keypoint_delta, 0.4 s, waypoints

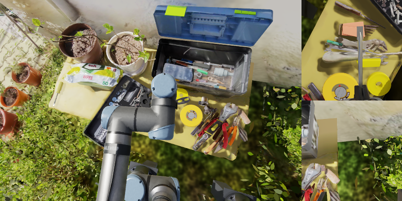R 466 694 9, 11 87 47, 97 0 -24, 88. L -23 848 155, 0 100 0, -24 0 97, 6. Camera 1118, -11 97 20, 99 11 0

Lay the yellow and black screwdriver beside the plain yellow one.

L304521494495500491504500508
